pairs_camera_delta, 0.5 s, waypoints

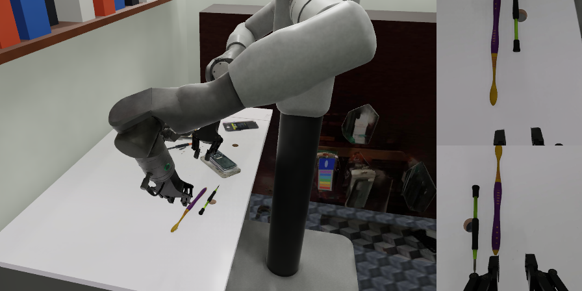R -46 29 1012, -26 94 -23, -93 -18 31, 26. L -88 120 782, 15 55 82, 95 15 -27, 26. Camera 616, 1 -87 -49

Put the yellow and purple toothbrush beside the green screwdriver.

done
